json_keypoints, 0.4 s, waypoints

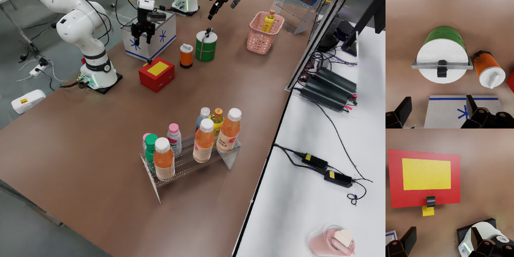R 177 -349 218, -2 -32 -95, -14 -94 32, 79. L 409 23 279, -37 1 -93, 4 -100 -2, 80. Camera 867 -1152 877, -24 54 -81, 88 47 5
{"right": {"points": [179.3, -310.5, 331.6, 184.1, -302.8, 202.1, 170.5, -395.5, 233.9]}, "left": {"points": [453.6, 21.9, 390.5, 410.9, -27.4, 277.9, 406.8, 72.9, 280.3]}}

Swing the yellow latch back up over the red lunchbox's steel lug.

{"done": true}
